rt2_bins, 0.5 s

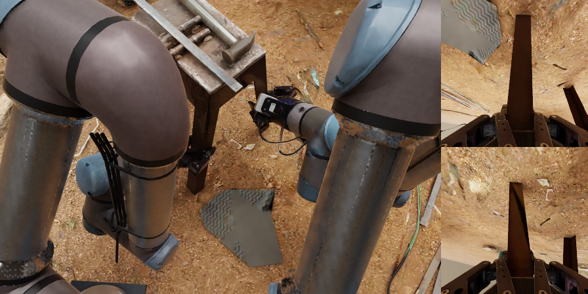R 560 -60 -234, 63 52 -57, -71 68 -16, 39. L 412 73 -223, 50 -63 -59, 73 67 -10, 40. Camera 80 3 529, 40 4 -92, 5 -100 -2

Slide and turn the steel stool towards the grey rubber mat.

0 134 122 129 127 129 136 255 129 114 128 128 128 137 255
